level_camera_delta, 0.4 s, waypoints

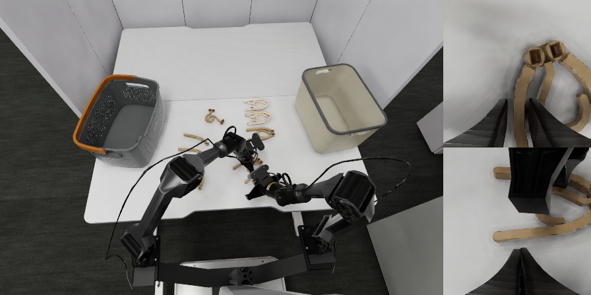R 139 955 358, -35 79 50, 83 1 56, 0. L 116 977 471, 30 95 13, 38 0 -92, 19. Camera 993, 0 88 48, 100 0 0

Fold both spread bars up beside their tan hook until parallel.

L498475502500499500504
